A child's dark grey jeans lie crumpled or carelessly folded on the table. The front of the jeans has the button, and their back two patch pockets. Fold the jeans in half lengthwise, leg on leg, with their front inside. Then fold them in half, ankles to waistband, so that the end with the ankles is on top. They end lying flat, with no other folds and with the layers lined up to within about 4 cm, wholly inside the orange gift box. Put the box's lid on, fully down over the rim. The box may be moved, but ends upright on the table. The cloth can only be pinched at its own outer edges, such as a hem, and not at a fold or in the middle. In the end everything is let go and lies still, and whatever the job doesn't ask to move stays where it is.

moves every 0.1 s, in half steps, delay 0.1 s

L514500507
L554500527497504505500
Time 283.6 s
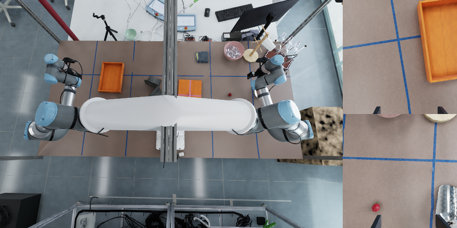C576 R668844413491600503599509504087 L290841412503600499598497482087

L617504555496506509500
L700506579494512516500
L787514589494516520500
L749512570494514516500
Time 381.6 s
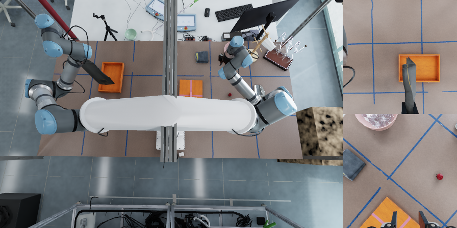C576 R597816426499600500563500422039 L341756409500600500504500600012

hold
hold
hold
hold
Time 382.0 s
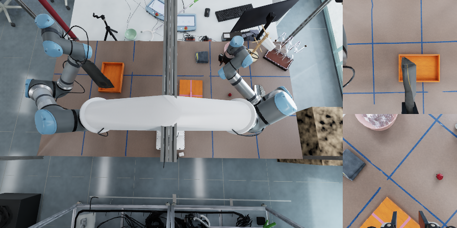C576 R597816426499600500563500422039 L342756410500600500504500600012

L502512504
L506522506
L508534510
L509540511
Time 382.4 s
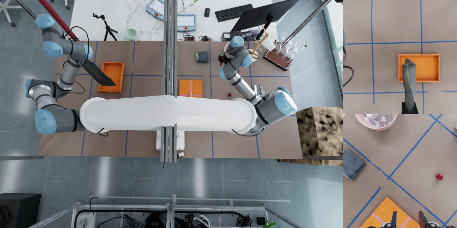C576 R597816426499600500563500422039 L342757410500600500505500600012

L509540511
L509540516
L508540520
L506540523
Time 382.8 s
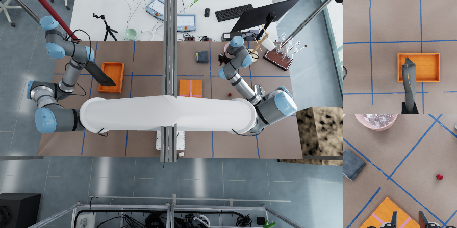C576 R597816426499600500563500422039 L343761412500600500505500600012

L507540526
L505536525
L504530529
L502526533
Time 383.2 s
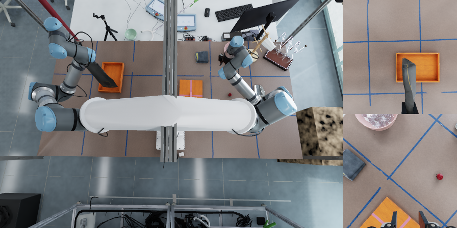C576 R597816426499600500563500422039 L344766414500600500505500600012

L502524537
L501524542
L500522539
L500524539
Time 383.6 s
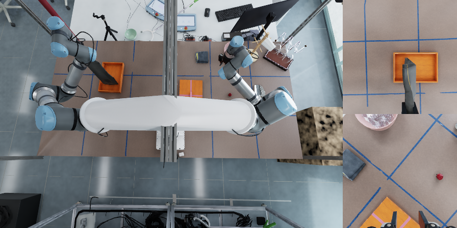C576 R597816426499600500563500422039 L345769419500600500505500600012

L500528536
L500530536
L500534536
L499530533
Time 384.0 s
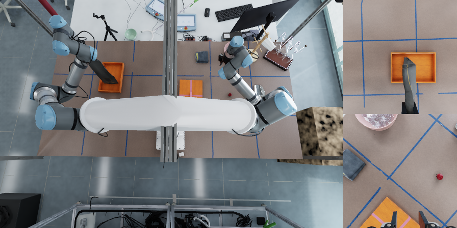C576 R597816426499600500563500422039 L345772423500600500505500600012

L499534526
L499536519
L499538512
L499538509
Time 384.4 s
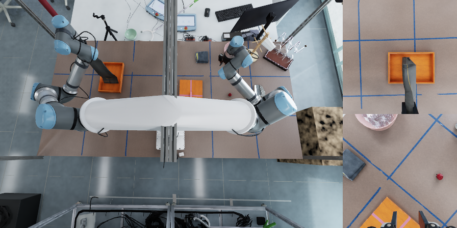C576 R597816426499600500563500422039 L345776427500600500505500600012

L498536506
L498534506
L498528503
L498526503
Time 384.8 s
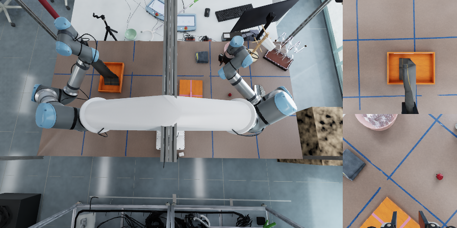C576 R597816426499600500563500422039 L345780428500600500505500600012

L498524503
L499522502
L499522502
L497520501
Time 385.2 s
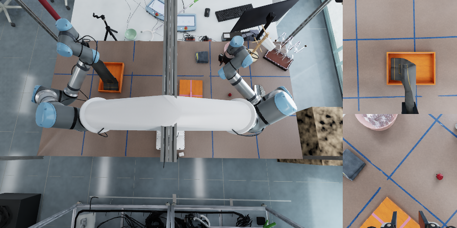C576 R597816426499600500563500422039 L345783428500600500505500600012

L497518501
L497516501
L497514501
L499514502
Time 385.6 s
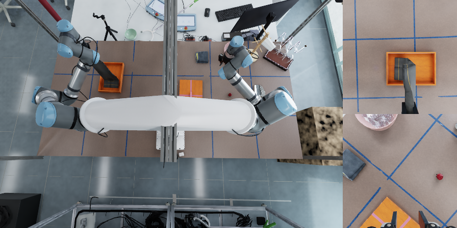C576 R597816426499600500563500422039 L345785428500600500505500600012

L499512502
L499512502
L497510501
L497510501
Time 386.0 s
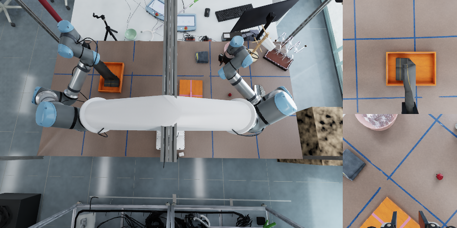C576 R597816426499600500563500422039 L345786428500600500505500600012

L497510501
L497510501
L497510501
L497510501
